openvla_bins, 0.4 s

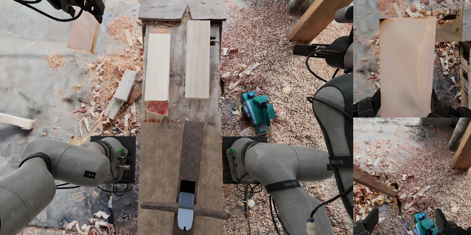R 407 -211 542, 1 -42 91, 100 3 0, 89. L -264 -297 527, 3 12 99, 99 16 -4, 72. Camera 1175, 1 -9 -100

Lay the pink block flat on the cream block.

128 128 128 128 128 128 255 202 173 107 128 126 110 90
